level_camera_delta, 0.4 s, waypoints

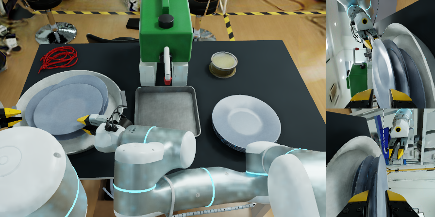R -260 747 537, -89 31 33, -25 -94 22, 24. L -473 729 556, 88 23 41, -21 97 -9, 24. Camera 845, 1 78 63, 100 -1 0

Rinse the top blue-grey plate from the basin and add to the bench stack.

R498499499500500500497 L500500500500500500501
